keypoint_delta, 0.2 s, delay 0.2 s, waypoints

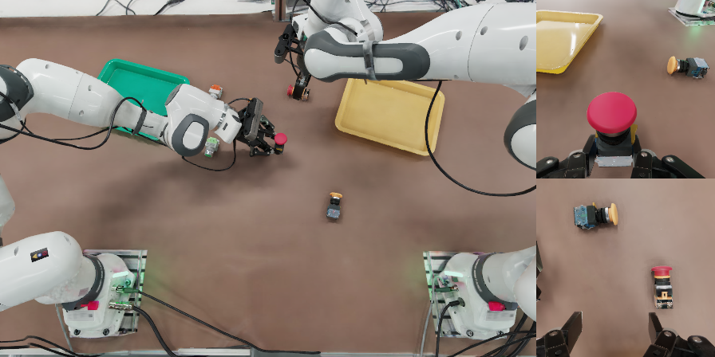R 86 787 563, -14 99 -1, 34 6 94, 69. L 15 874 408, 78 62 -13, -15 -1 -99, 37. Camera 936, -2 95 33, 100 2 0

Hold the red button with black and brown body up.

R497539544513505498519499506 L509521502511490532501490460
